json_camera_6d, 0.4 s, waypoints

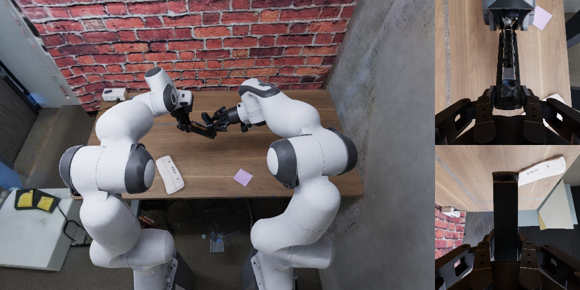R -35 -99 1155, -88 25 40, -3 82 -57, 31. L -137 -89 1176, 31 55 78, -3 82 -57, 36. Camera 1188, -1 -55 -84
{"right": {"position": [-0.035, -0.099, 1.155], "rotation": [0.472, 0.511, 0.718, -0.026, 0.822, -0.568], "gripper": 0.031}, "left": {"position": [-0.137, -0.089, 1.176], "rotation": [0.952, -0.155, -0.265, -0.025, 0.821, -0.570], "gripper": 0.036}}

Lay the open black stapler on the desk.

{"right": {"position": [-0.002, -0.118, 1.138], "rotation": [0.307, 0.561, 0.768, -0.061, 0.817, -0.573], "gripper": 0.000}, "left": {"position": [-0.125, -0.095, 1.186], "rotation": [0.879, -0.231, -0.417, -0.065, 0.809, -0.585], "gripper": 0.000}}
